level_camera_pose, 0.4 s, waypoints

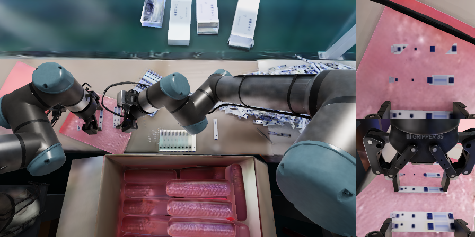R -223 710 254, -71 70 -4, -5 0 100, 80. L -303 727 249, 0 100 0, -6 0 100, 80. Camera 745, -1 94 33, 100 1 0
R444678314429570496495500600080 L424682312500600500494500600080

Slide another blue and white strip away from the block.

R444678313429570496495500600070 L424682312500600500494500600070
